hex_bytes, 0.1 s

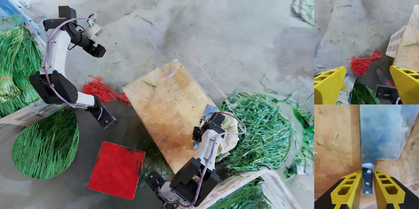R 232 881 71, 1 100 -2, 95 -2 -33, 23. L -312 699 513, 27 91 32, 78 -1 -62, 94. Camera 898, 0 96 28, 100 0 0

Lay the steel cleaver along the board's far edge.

81F7FA78E7FE8017DAFFF800800800800800800000
